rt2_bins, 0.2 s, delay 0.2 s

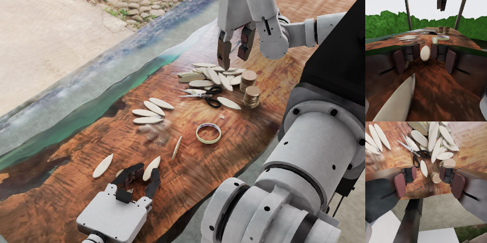R 424 -273 181, 1 0 -100, -32 -95 -1, 75. L 446 182 23, 22 -95 -21, -98 -22 -3, 31. Camera -55 689 1021, 40 -55 -74, -81 -59 0

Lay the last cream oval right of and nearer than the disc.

0 128 128 128 128 128 128 66 129 128 126 129 128 128 142
